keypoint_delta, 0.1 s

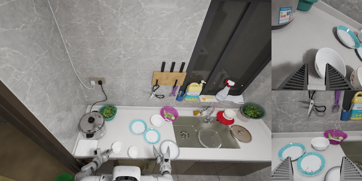R 237 1157 447, 3 39 92, 100 1 -4, 119. L -231 1329 477, 34 65 69, 90 -44 -2, 43. Camera 1420, 1 71 70, 100 -2 0

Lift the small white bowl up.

L499500502500500500499500500
